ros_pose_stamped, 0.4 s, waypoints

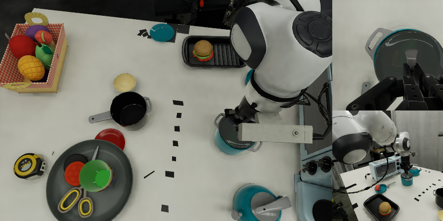R 751 -26 115, 2 0 -100, -5 -100 0, 11. Camera 969 -234 676, -43 0 -90, -1 100 0
pose: {position: {x: 0.7513, y: -0.0259, z: 0.1152}, orientation: {x: 1.000, y: -0.023, z: 0.008, w: 0.000}}
gripper: {position: 0.0110}

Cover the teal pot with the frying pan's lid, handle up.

pose: {position: {x: 0.7509, y: -0.0231, z: 0.1123}, orientation: {x: 1.000, y: -0.014, z: -0.004, w: -0.002}}
gripper: {position: 0.0000}
